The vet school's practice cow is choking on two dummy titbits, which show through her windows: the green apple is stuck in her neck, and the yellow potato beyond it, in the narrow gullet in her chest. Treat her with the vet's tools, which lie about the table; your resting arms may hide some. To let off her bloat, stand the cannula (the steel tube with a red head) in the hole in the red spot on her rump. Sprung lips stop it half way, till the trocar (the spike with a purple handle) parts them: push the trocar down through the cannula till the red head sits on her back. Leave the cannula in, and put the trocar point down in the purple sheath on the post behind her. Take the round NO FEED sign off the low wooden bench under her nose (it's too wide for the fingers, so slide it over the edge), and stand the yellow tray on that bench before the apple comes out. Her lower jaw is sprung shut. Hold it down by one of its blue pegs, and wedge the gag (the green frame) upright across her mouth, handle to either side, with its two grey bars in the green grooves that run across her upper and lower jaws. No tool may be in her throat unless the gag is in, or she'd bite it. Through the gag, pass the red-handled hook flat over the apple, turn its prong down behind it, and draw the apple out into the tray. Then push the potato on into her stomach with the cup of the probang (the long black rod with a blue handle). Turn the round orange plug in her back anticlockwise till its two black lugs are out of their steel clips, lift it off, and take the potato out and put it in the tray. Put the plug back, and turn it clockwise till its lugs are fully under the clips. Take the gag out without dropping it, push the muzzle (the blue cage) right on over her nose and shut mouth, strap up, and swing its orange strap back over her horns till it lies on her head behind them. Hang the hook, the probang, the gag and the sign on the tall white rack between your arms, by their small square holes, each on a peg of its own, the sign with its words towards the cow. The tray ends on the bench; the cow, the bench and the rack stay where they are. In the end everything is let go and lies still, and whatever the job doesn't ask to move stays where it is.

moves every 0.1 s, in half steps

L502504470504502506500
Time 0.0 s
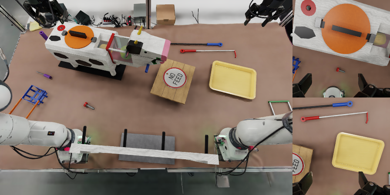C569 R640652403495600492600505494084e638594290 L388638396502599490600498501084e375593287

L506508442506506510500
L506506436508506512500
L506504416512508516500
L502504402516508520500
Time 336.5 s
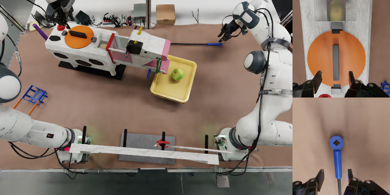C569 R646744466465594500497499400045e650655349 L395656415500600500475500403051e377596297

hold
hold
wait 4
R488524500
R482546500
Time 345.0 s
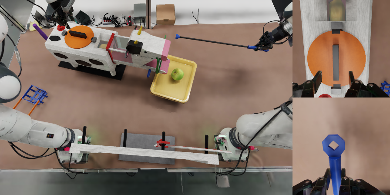C569 R680705410465594502481495402020e652602307 L395656415500600500475500403051e377596297

R508472414506508502490
R508472404506508500490
R506476418506506500490
R504474412506504500490
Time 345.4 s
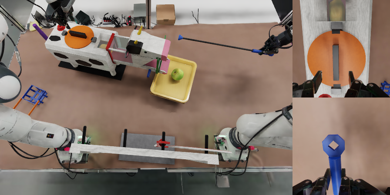C569 R682701399464593504478496402020e650597298 L395656415500600500475500403051e377596297

R504474408506504498490
R506474398504504498490
R504480412
R504480406
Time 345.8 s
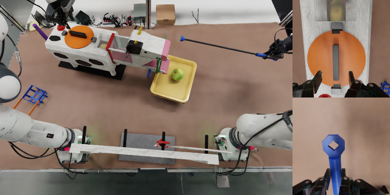C569 R684698389462592507476497403020e648594289 L395656415500600500475500403051e377596297

R502480398502500494490
R505480386500498494490
R502484402500498494490
R500482398500498494490
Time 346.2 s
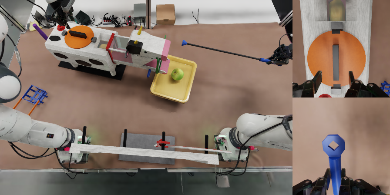C569 R684695378462592507476498403020e645592279 L395656415500600500475500403051e377596297

R498484394500498492490
R499486386500498492490
R496488402500500492490
R494488398502500492490
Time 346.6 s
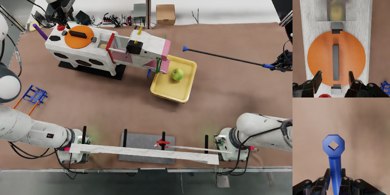C569 R684693366463593507476498403020e641591269 L395656415500600500475500403051e377596297

R494490394502500492490
R495492386500500492490
R494494402500500492490
R470496414502502492490
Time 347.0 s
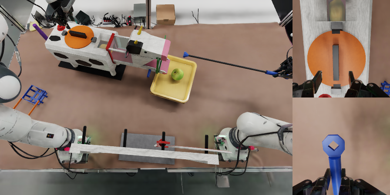C569 R684692354463593508476498403020e636592259 L395656415500600500475500403051e377596297

R448498424502502490490
R448500436500500490490
R442500454500502490490
R444500472498504490490
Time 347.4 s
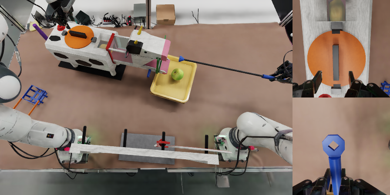C569 R676691348463593508477500403020e631594250 L395656415500600500475500403051e377596297

R448500484498504490490
R458502490498504492490
R464502494500504492490
R468502498500506494490
